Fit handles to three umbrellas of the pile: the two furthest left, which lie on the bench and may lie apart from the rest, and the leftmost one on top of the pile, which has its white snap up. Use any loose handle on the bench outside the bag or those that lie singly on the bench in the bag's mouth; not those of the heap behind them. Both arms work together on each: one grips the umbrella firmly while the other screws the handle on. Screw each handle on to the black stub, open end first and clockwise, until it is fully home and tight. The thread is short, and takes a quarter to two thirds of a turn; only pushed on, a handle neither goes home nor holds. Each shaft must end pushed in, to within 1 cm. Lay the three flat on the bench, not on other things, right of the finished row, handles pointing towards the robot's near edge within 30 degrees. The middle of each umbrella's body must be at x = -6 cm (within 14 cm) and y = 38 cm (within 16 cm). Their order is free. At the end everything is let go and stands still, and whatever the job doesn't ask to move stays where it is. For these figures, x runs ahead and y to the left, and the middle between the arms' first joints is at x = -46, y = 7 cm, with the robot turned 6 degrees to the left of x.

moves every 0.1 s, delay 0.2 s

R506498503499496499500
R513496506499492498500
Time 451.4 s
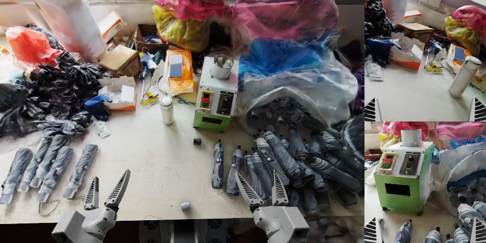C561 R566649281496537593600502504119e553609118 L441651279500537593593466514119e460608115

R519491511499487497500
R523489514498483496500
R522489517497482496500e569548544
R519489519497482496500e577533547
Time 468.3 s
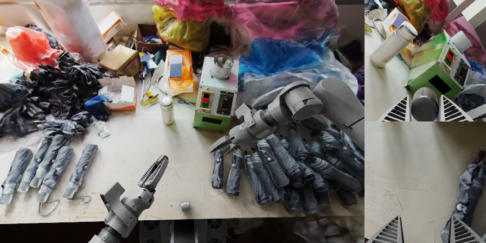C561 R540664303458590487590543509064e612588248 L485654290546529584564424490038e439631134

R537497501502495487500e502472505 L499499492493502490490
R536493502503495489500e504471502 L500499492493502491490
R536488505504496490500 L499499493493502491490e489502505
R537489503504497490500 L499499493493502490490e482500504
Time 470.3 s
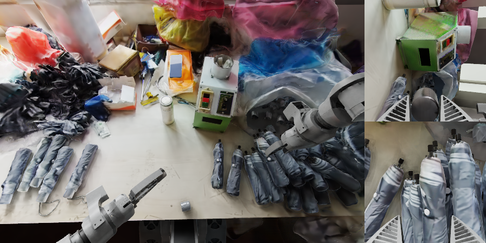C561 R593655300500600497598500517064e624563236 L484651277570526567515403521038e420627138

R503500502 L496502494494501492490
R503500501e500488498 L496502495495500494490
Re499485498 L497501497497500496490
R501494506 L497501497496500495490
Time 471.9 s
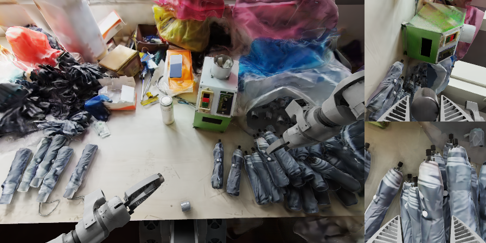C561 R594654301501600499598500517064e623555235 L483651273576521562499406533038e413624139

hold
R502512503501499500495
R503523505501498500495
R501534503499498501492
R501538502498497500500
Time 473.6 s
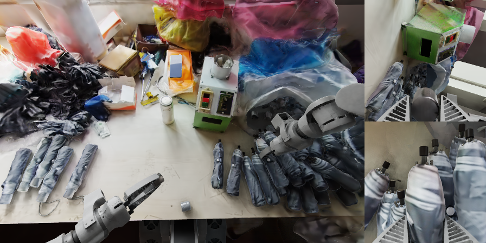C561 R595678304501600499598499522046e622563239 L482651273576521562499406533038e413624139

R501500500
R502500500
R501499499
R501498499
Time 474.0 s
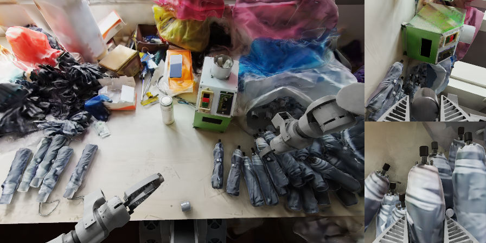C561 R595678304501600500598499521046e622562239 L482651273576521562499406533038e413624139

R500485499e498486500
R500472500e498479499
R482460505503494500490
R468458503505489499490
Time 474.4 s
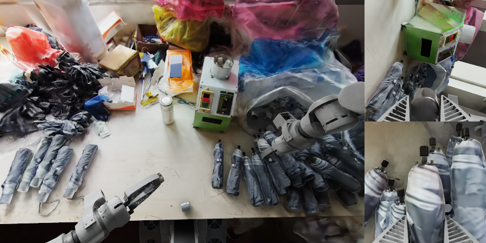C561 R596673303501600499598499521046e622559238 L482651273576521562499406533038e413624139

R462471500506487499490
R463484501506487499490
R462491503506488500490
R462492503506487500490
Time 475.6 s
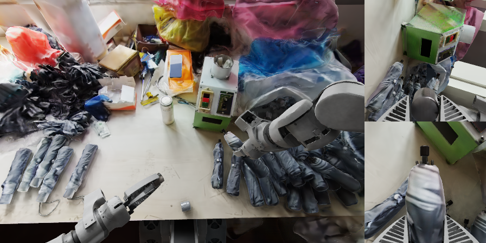C561 R557658304498598521574487566045e617547241 L482651273576521562499406533038e413624139

R475500498503488500490
R469498501505484500490
R464499499505480500490
R466501499505480500490
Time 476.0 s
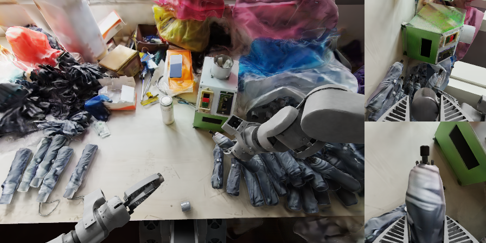C561 R546657305493596527559482579045e615547244 L482651273576521562499406533038e413624139

R469502499504480500490
R470501499504480500490
R473502499504480500490e500511504
R475503499503480501490e501512503
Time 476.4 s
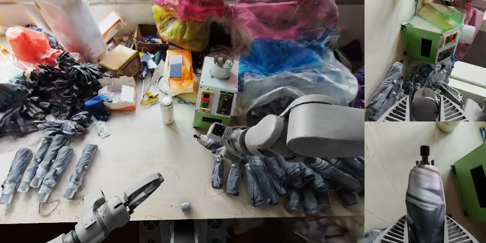C561 R534657306486594531534475591045e613548246 L482651273576521562499406533038e413624139

R480506497502481500490
R480505498503481500490
R481505499503480500490
R483505499502480500490
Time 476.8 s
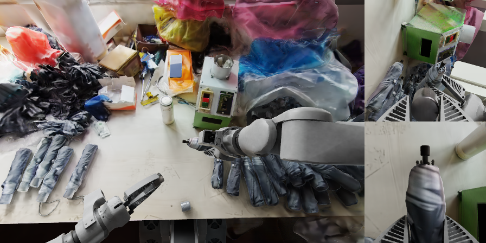C561 R525657306478592531508470595045e613550247 L482651273576521562499406533038e413624139

R485504501503480500490
R486503503503480500490e504508498
R491502501501488500490e503508499
R493504500501489501490
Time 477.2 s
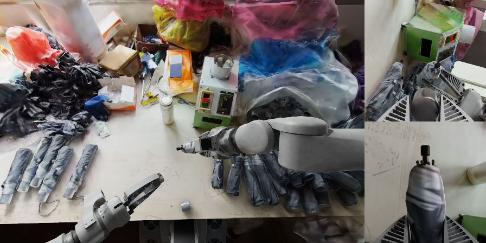C561 R519659307470591528480466592045e614551246 L482651273576521562499406533038e413624139

R493504502502485500490
R495504500501488500490
R495504501501490500490
R496505501501489500490
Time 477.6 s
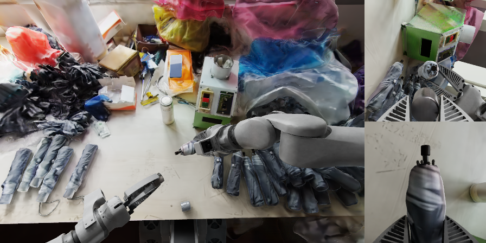C561 R517661307466591524465464587045e615553246 L482651273576521562499406533038e413624139

R497506501501489500490
R497505500500491500490
R497504499500491500490
R497505500501490499490
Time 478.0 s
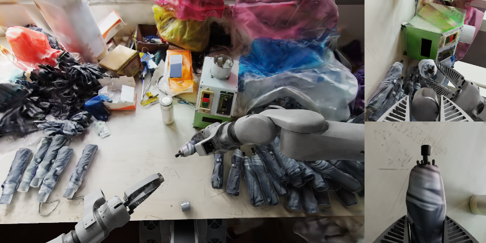C561 R516662308463590521454463580045e615554246 L482651273576521562499406533038e413624139

R499504499500494499490
R499503498e501505501
R500501499e502505499
hold
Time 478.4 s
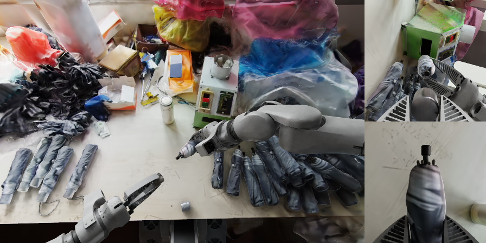C561 R515663308462591518446463576045e614555247 L482651273576521562499406533038e413624139

hold
hold
hold
hold
hold
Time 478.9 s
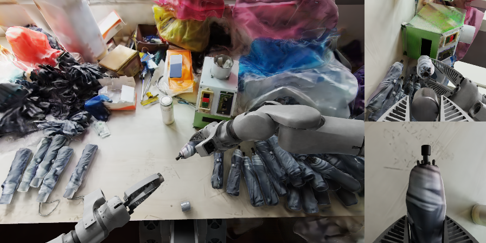C561 R515663308462591518446463576045e614556247 L482651273576521562499406533038e413624140

hold
L508503510
L515506520
L518508528
L518507529
L516506526
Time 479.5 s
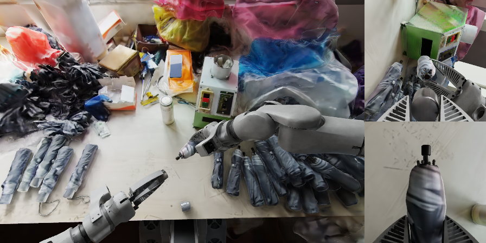C561 R515663308462591518446463576045e614556247 L487653279576521562498406534038e414628144

L511504519
L510503515
L511503512
L509503511
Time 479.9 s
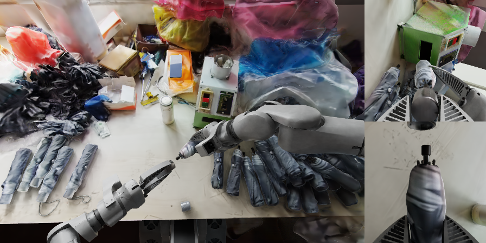C561 R515663308462591518446463576045e614556247 L493655286576521562498406533038e416633151

L507503509
L506503508
L505502505
L504502504
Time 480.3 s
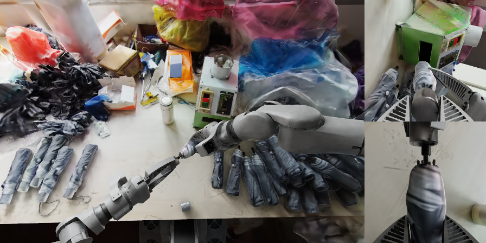C561 R515663308462591518446463576045e614556247 L496656290576521562498406533037e417636154

L505502504
L505502505
L504502505
L504502504
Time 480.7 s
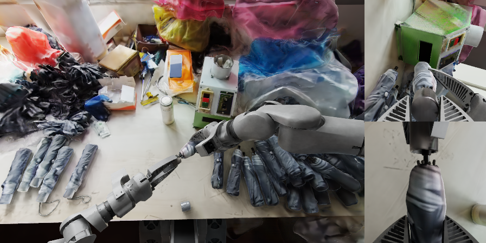C561 R515663308462591518446463576045e614556247 L497656291576521562498406533037e418637156

L503502502
L501502501
hold
hold
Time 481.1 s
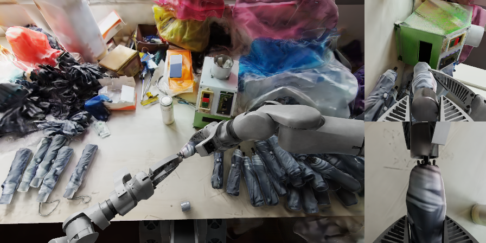C561 R515663308462591518446463576045e614556247 L498656292576521562498406533037e418638157

hold
hold
hold
hold
hold
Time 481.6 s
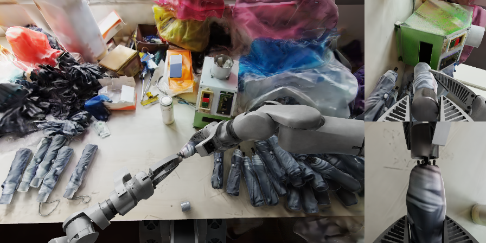C561 R515663308462591518446463576045e614556247 L498656292575521562499406533037e418638157

L502500501
L504501504
L504500506502501502490
L502500505504501504490
R497500497 L501499502507502506490
R496500496 L501498499509503507490
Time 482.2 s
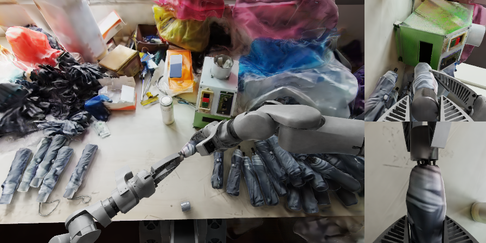C561 R516663309463591519447463576045e614556247 L499657294575522562502405531037e418638159

R496500496 L502498497512503509490
R496500496 L503499497513504510490
R496499496 L502500497514505511490
R496499497 L501501497515505512490
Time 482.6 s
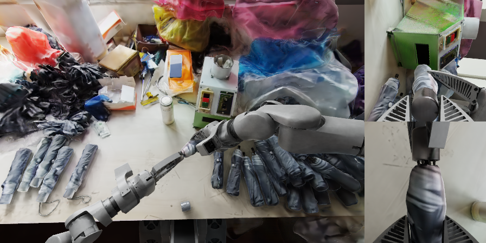C561 R516664309463591519447463576045e614556247 L499657294575522563515402516037e418639159

R496499497 L501501498515505512490
R496499497 L500501499514505512490
R496499497 L500500500514505512490
R496499497 L500499500515505512490
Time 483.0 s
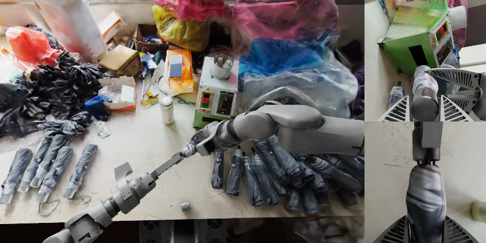C561 R516664309463591518447463576045e614556247 L499657294575522563532405495037e417638160

R496499497 L500497499515505512490
R496499497 L501497499515504512490
R497499497 L501498499515504512490
R498500499 L502499499515504512490
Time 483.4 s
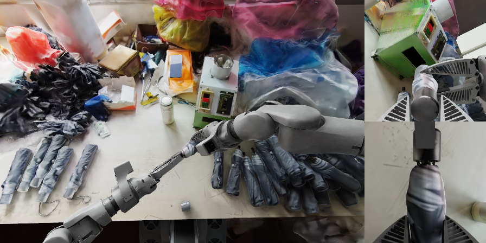C561 R516664308462591518447463576045e614556247 L499657294575522562547416473037e414637160

R500500500 L502500501515504512490
L502500501515504511490
L501500500517505513490
R498500498 L500499499519505515490
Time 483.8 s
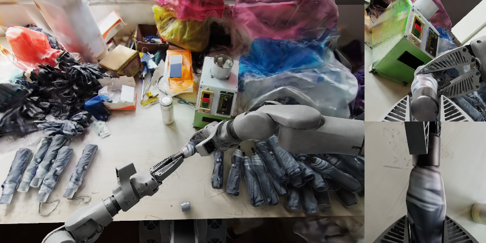C561 R516664308462591518447463576045e614556247 L500657295575522562558433454037e409633161

R498500498 L499499498520505516490
R498500498 L500499498521506516490
R499500498 L501499499521506517490
L501499499520506516490
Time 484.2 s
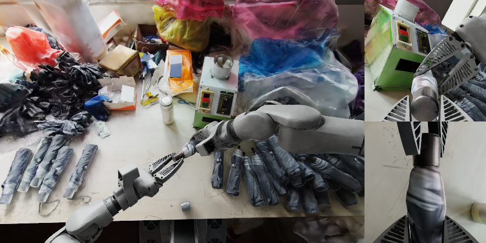C561 R515664308462591518447463576045e614556247 L500657295575522563566463435037e404629161

R499500498 L500499499520506516490
R498500498 L500499499520506516490
R499500498 L500499499520506516490
R499500498 L500499499521506516490
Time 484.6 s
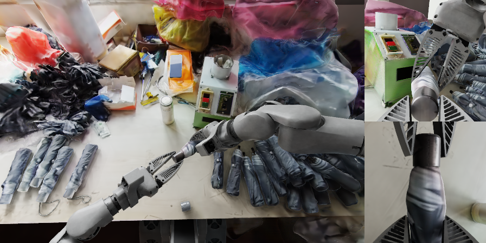C561 R515663309462591518447463576045e614556247 L500657296574522563565500424037e399625164

R499500498 L501499498521506516490
R499500498 L501499499520506516490
R499500498 L501500499520506516490e496496505
L501500500520506516490e497497505
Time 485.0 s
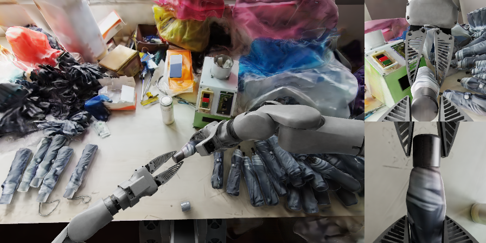C561 R515663308462591518447463576045e614556247 L500656296574522563554536424037e395623166

L502499500520506515490
L501499500520506516490
L500499500520506516490
L501499500520506516490
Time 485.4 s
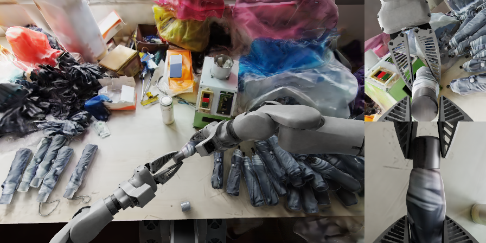C561 R515663308462591518447463576045e614556247 L500657296574521563535568436037e393621169

L501499500520506516490
L501498500520506516490
L500498500520506516490
L500498499521506516490
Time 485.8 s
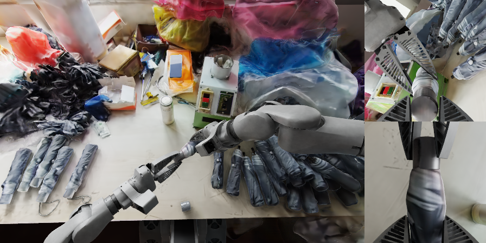C561 R515664308462591518447463576045e614556247 L500657296574521563512589456037e391618171

L500498499521506516490
L500498499520506516490
L501498500520506516490
L502498501520506516490
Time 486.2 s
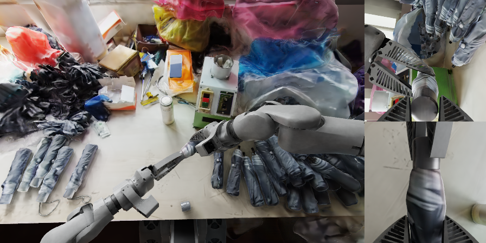C561 R515663308462591518447463576045e614556247 L500656295574521563486598484037e389616173

L502498501520506516490
L501497500520506516490
L501497500520506515490
L500500500500500500490
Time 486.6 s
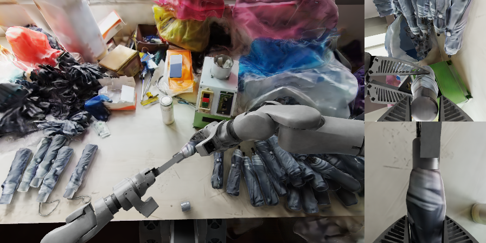C561 R515664308462591518447463576045e614556247 L501657295575521563463592513037e388614175

L500500500500500500490
L499500499504501503490
L498499499503501502490
hold
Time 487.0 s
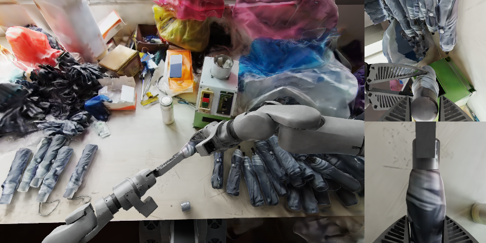C561 R515664308462591518447463576045e614556247 L501657295575521563458588520037e387613175

hold
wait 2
L499499500500500500524
L499499500500500500524
L499499500500500500522
